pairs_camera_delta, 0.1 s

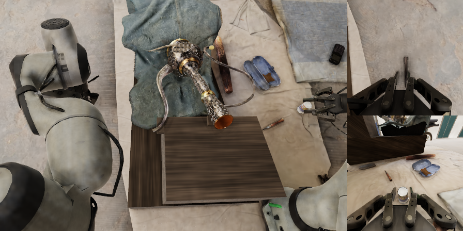R 522 -38 980, -90 6 44, 13 -92 38, 46. L -333 -26 911, -11 59 80, -98 -19 0, 30. Camera 885, 9 -37 -92

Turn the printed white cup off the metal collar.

R: position x=+2 y=-1 z=-1 rotation rx=-0.2 ry=-0.2 rz=+0.8 grip=-1 | L: position x=-6 y=-4 z=+6 rotation rx=+0.3 ry=-0.9 rz=+1.5 grip=-1
